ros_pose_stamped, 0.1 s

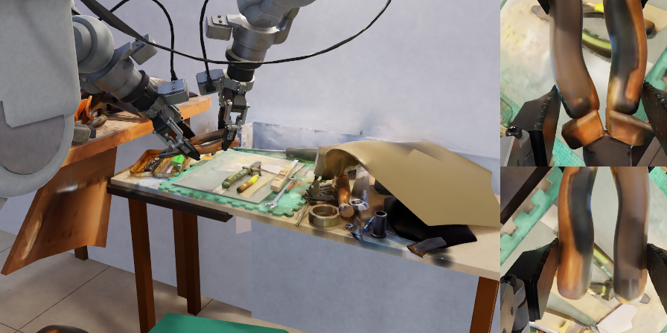R 482 -29 120, 13 34 -93, 73 61 32, 56. L 452 19 99, 56 -32 -77, -75 -58 -30, 49. Camera -412 -573 474, 82 44 -37, 48 -88 0
right_pose: {position: {x: 0.4818, y: -0.0292, z: 0.1205}, orientation: {x: -0.403, y: -0.896, z: -0.185, w: 0.010}}
right_gripper: {position: 0.0562}
left_pose: {position: {x: 0.4522, y: 0.0194, z: 0.0993}, orientation: {x: 0.821, y: -0.456, z: 0.342, w: 0.006}}
left_gripper: {position: 0.0489}

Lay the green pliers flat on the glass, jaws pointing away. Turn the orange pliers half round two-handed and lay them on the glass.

right_pose: {position: {x: 0.4719, y: -0.0307, z: 0.1186}, orientation: {x: -0.473, y: -0.854, z: -0.217, w: 0.015}}
right_gripper: {position: 0.0154}
left_pose: {position: {x: 0.4637, y: 0.0264, z: 0.1039}, orientation: {x: 0.781, y: -0.530, z: 0.329, w: -0.006}}
left_gripper: {position: 0.0379}
